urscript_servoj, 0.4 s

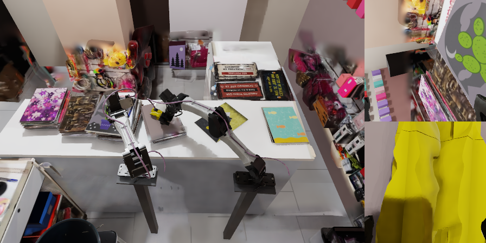R joints 55 152 144 -53 0 -19, 352 201 81, 27 40 -88, 94 -30 15, 89. L joints 30 47 44 -23 4 92, 269 455 285, 81 40 -43, -38 -19 -90, 89. Camera -588 28 1178, 64 5 -77, 7 -100 0
servoj([0.9672, 2.6546, 2.5150, -0.9268, 0.0009, -0.3292]) # right
rq_move(2) # right
servoj([0.5265, 0.8161, 0.7751, -0.3989, 0.0635, 1.6029]) # left
rq_move(2) # left

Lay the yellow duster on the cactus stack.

servoj([0.9680, 2.5935, 2.5000, -0.9152, 0.0020, -0.3306]) # right
rq_move(1) # right
rq_move(0) # left
